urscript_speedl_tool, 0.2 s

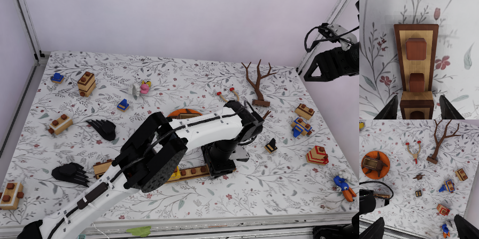R 431 367 499, -16 91 39, 93 0 37, 95. L 203 677 369, -4 100 -3, 26 -2 -97, 55. Camera 699, 12 77 63, 99 -15 0

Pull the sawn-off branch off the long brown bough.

speedl(in_tool([0.000, 0.000, 0.000, 0.00, 0.00, 0.00]), a=5) # right
rq_move(0) # right
speedl(in_tool([0.001, -0.002, 0.003, 0.00, 0.00, 0.00]), a=5) # left
rq_move(112) # left
